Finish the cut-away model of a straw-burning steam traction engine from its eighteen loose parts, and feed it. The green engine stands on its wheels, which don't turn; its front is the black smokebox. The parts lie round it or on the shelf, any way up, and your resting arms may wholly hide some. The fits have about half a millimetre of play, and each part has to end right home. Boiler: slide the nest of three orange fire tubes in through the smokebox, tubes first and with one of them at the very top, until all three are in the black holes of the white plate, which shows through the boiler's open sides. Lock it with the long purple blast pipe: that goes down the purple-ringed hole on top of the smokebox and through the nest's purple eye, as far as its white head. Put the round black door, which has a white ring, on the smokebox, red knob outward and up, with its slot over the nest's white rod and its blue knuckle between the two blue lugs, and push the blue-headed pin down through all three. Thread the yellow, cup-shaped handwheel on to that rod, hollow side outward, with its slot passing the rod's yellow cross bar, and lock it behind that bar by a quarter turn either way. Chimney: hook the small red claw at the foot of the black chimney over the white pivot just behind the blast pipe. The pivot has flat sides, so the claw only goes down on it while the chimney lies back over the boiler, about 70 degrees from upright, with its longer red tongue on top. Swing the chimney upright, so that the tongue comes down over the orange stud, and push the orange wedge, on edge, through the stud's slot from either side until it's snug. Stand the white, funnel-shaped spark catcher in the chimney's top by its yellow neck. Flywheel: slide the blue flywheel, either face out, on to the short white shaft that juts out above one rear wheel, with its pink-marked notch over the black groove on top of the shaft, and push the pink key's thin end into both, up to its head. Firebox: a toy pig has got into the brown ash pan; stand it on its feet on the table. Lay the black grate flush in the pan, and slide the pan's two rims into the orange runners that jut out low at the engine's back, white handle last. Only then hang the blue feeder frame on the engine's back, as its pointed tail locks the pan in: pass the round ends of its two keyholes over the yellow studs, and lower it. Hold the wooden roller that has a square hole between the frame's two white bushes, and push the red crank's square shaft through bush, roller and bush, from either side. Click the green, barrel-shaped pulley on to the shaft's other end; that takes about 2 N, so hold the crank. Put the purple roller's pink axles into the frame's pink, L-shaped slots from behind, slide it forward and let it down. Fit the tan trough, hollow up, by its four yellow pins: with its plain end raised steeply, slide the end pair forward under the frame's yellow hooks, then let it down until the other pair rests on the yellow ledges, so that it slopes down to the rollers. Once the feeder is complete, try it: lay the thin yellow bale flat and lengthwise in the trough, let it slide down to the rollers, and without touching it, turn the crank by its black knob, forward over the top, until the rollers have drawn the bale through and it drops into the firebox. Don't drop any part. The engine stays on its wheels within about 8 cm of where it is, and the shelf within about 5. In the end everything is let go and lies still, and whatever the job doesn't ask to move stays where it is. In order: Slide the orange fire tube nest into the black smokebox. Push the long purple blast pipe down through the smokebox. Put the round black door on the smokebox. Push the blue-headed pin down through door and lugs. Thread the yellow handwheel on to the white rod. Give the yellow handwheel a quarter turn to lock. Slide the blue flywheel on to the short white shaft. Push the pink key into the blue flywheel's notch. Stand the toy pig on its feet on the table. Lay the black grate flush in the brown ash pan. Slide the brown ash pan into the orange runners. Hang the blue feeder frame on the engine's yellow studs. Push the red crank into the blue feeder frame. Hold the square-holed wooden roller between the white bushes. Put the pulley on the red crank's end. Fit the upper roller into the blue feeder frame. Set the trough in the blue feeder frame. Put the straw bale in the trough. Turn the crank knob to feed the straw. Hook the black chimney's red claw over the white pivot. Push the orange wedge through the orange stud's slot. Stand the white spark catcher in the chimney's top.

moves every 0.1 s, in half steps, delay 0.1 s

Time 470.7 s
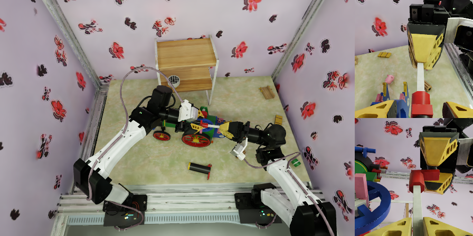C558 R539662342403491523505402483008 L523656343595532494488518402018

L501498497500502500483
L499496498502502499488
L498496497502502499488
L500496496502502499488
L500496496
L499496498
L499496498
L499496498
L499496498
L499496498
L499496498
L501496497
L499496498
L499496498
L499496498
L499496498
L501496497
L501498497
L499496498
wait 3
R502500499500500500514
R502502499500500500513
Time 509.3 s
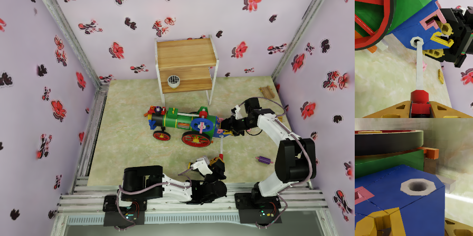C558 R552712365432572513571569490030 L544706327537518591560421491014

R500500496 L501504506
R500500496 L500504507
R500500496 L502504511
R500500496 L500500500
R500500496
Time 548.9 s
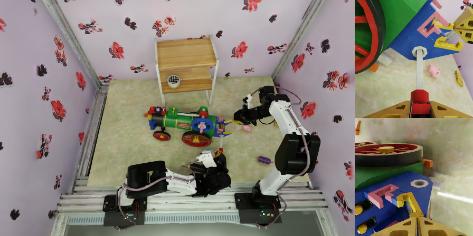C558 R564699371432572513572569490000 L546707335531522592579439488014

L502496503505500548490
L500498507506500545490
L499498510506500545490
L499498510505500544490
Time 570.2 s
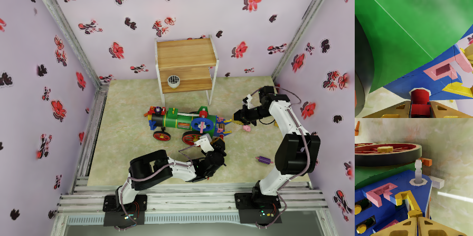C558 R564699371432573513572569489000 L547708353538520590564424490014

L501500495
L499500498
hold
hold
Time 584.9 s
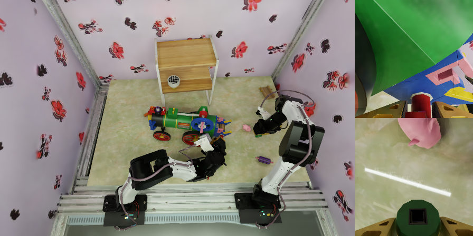C558 R598721366467594495593534516032 L547708353536520591564423491022

R408460549491520528490
R412458547491520528490
R408456545488518528490
R407456543487518529490
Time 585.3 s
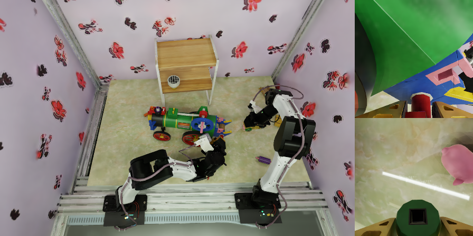C558 R586719374458590493590543509032 L547708353536520591564423491022

R410456541487518529490
R407456539484518528490
R407454539482516529490
R410452537483516526490
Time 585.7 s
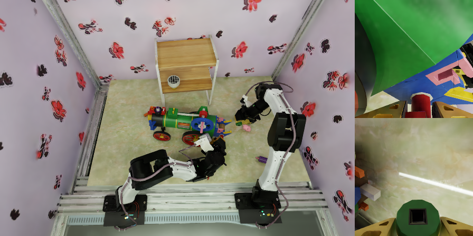C558 R574717381450586490586551501032 L547708353536520591564423491022

R433458521485514523490
R441462514488512519490
R447464513490510518490
R447466517493508516490
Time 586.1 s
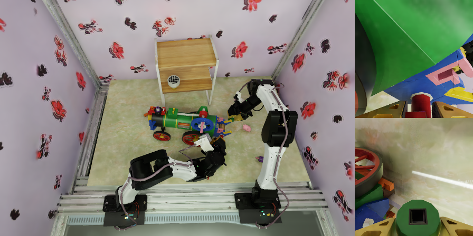C558 R566715385445582487583555495032 L547708353536520591564423491022

R446468515494506517490
R453468511495506515490
R460470512496506514490
R469470507496506514490
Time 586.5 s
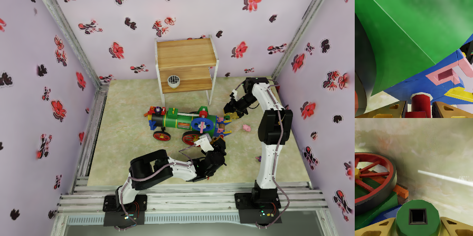C558 R561714387442580486582557493032 L547708353536520591564423491022

R470472504498504513490
R468472500500502512490
R465474500500502512490
R465474500502502511490
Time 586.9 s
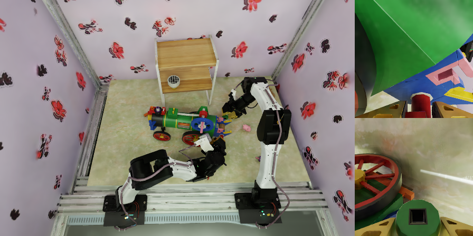C558 R559714387442580485581558491032 L547708353536520591564423491022

R470474501502502511490
R479474503503502510490
R481476504504502511490
R482476506504502511490
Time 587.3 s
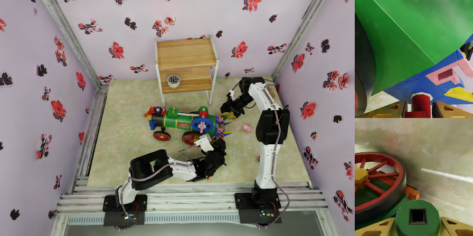C558 R557714387442580484581558491032 L547708353536520591564423491022

R482476506504502511490
R484476505503502510490
R486478504503502510490
R489480504504502507490
R493482504505502504490
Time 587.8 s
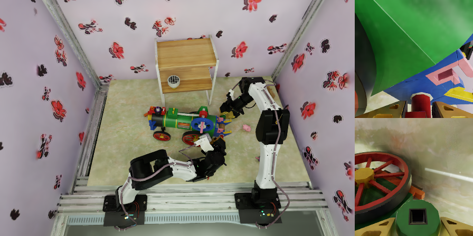C558 R555713387438577484579561490032 L547708353536520591564423491022

R496486505
R500488504
R500488504
R502488503
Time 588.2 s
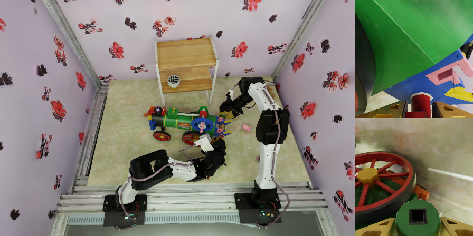C558 R555712387437576484578562489032 L547708353536520591564423491022

R501488502
R501490502
R501492502
hold
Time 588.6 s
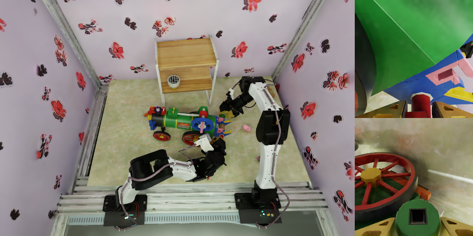C558 R555711387437577486578562491032 L547708353536520591564423491022

hold
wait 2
L500500500500500500495
L500500500500500500495
L500500500500500500495
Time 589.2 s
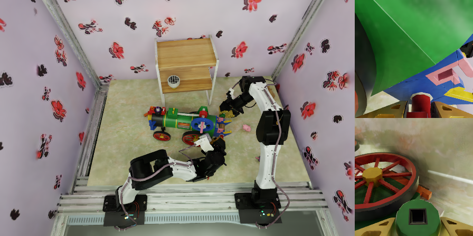C558 R555711387437577486578562491032 L547708353536520591564423491018

L500500500500500500495
L500500500500500500495
L500500500500500500495
L499502498501500502495
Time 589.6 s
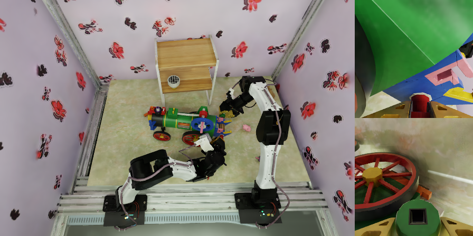C558 R555711387437577486578562491032 L547707353536519591563423491014

L499502498501500502495
L498502501501500502509
hold
hold
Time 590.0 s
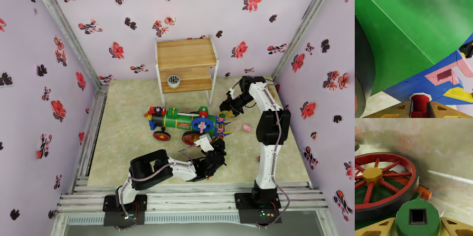C558 R555711387437577486578562491032 L547707353536519591563423491014

hold
hold
hold
hold
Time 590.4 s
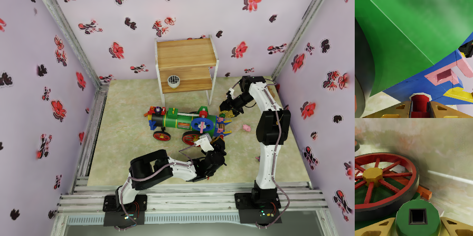C558 R555710387437577487578562491032 L547707353536519591564424491014

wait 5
R501504495497498499490
R502506492
R505506488495498499490
R508508486495500499490
R508508486
R506508487495500499490
R505508485495500499490
R505508485495500499490
R505508485
R505508485
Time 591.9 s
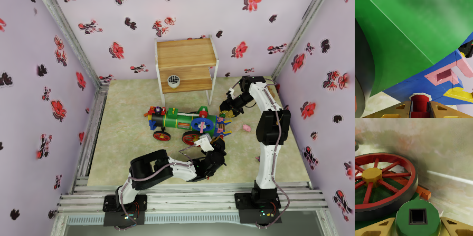C558 R555711387438577486578562491032 L547707353536519591564424490014

R505504488
R503498494
R501496497
R501494497
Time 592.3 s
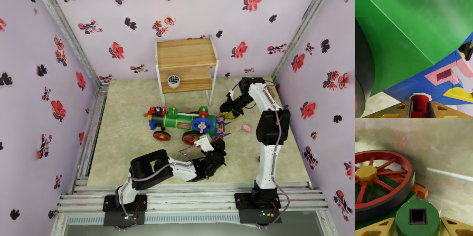C558 R555712386438577484579561489032 L547707353536519591564423490014

R501494497
R501494497
R501496497
hold
hold
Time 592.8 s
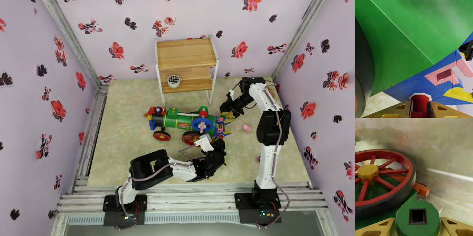C558 R555711386438577485579561490032 L547707353536519591564423490014

hold
R500502500498498501490
R500502500497496502490
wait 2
R500502504
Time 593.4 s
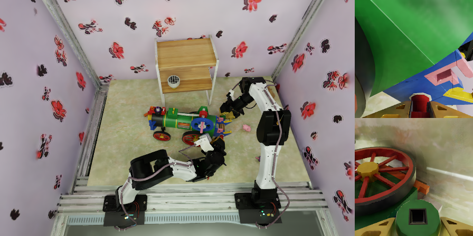C558 R555711385438577484579561491032 L547708353536519591564423490014

R499506503
R498512501
R498514501
R496512500
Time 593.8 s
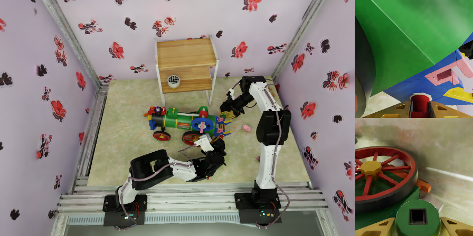C558 R555710385438577483579561491032 L547708353536519591564423490014

R494508497
R494502497
R494500497
R494500497
R492500495
R494500494
R494500494
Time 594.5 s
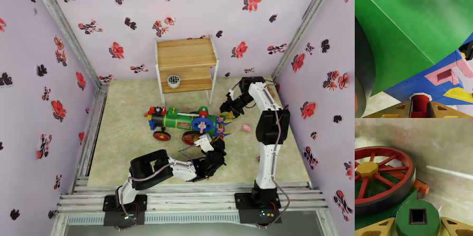C558 R555711385438577482579561490032 L547708353536519591564423490014

R494500494
R496496498
R498494497
R500500500500500500490
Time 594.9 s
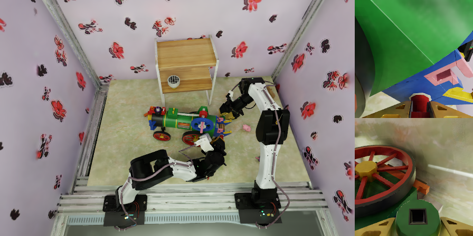C558 R555712385437576482578562489032 L547707353536519591564423490014

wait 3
R500496500503500498490
R501492502508502498490
R501492502506502499490
R501492502506502499490
R501492502
R501492502
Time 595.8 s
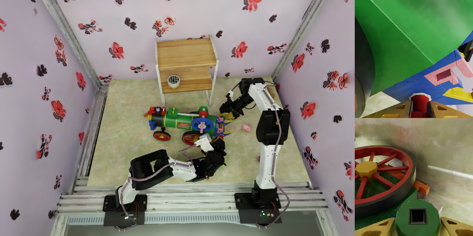C558 R555712385437576483578562490032 L547707353536519591564423490014

R503492501
R502492499
R501492497
R501494497
R501494497
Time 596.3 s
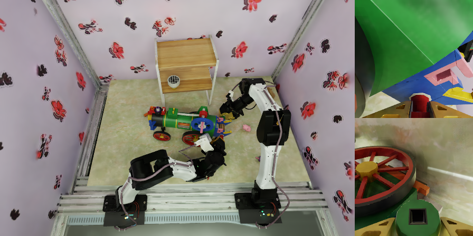C558 R555712385437576484578562491032 L547707353536519591564423490014

R501494497
R501494495
R501494495
R500494493
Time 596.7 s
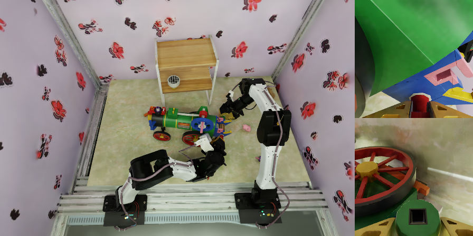C558 R555712384437576485578562491032 L547707353536519591564423490014

R500496493
R501496495
R500496496
R500496496
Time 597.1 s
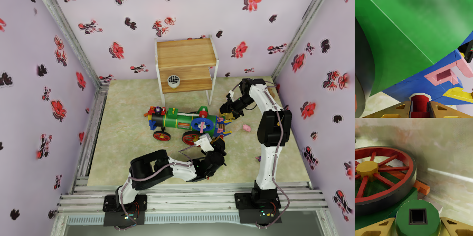C558 R555712384437576485578562491032 L547707353536519591564423490014

R501496495
R500496496
R500496496
R501496495
R500496496
R500496496
R501498497
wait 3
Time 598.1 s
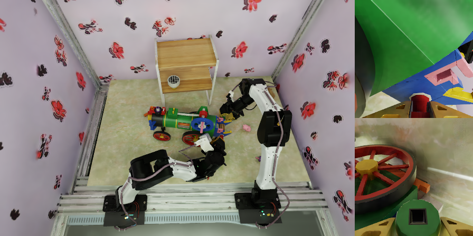C558 R555712384437576484578562491032 L547707353536519591564423490014

hold
R499498498499500498508 L499498503
R500498496 L500496507
R500498496 L499496505
R498498497 L499496505
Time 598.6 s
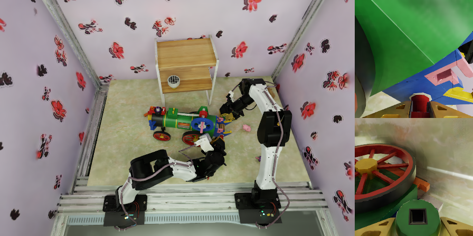C558 R555711383438577484579561491032 L547708353536519591564424490014

R500498496 L499496505
R499498494 L499496505
R499498494 L500496504
R497498495 L499496505
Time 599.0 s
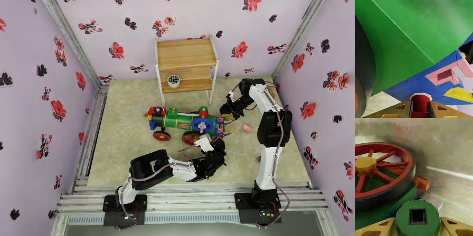C558 R555711382438577483579561490032 L547708353536519591564424490014

R498500497 L500496504
R498500497 L500496504
R498500497 L500496504
R498500497 L501496506
